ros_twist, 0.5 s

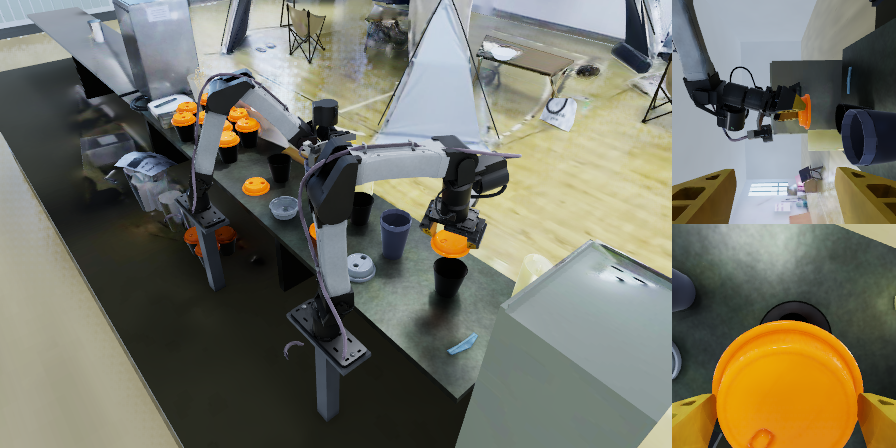R 292 -396 182, 26 11 -96, 36 -93 0, 76. L 291 -57 223, -31 -95 -1, -1 1 -100, 56. Camera -426 -849 852, 51 60 -62, 77 -64 0

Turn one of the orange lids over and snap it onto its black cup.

right_twist: {linear: {x: 0.007, y: -0.001, z: -0.047}, angular: {x: 0.00, y: 0.00, z: -0.06}}
right_gripper: {position: 0.073}
left_twist: {linear: {x: -0.001, y: 0.000, z: 0.002}, angular: {x: 0.00, y: 0.00, z: 0.00}}
left_gripper: {position: 0.057}
